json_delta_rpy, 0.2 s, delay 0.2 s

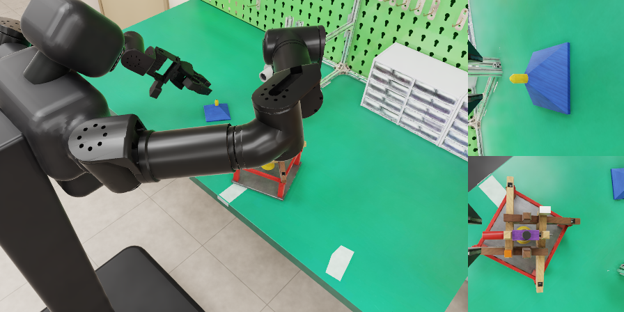R 491 -205 284, 17 20 -96, 74 -67 -1, 25. L 597 215 124, 64 -44 -63, 58 82 1, 33. Camera -202 -740 1057, 49 49 -72, 72 -70 1

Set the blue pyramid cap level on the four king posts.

{"right": {"grip": 0.24}, "left": {"position": {"x": 0.1, "y": 0.0, "z": 0.0}, "grip": 0.31}}
